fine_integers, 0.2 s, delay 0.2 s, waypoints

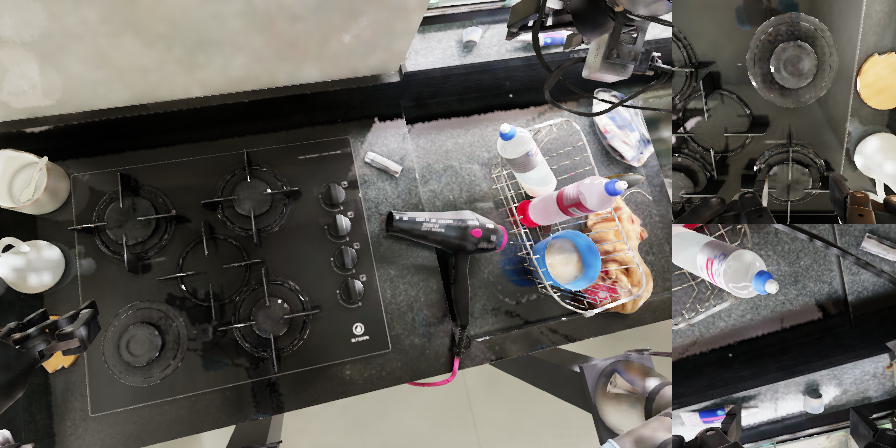R 660 -194 253, 35 -11 -93, 30 95 0, 88. L 384 525 204, 34 0 -94, 0 100 0, 54. Camera 377 215 671, 13 -12 -98, -19 -98 10
65979,-19431,25304,4218,27367,-807,8760,38438,52461,20429,18,27932,-16,5405

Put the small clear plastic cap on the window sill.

done
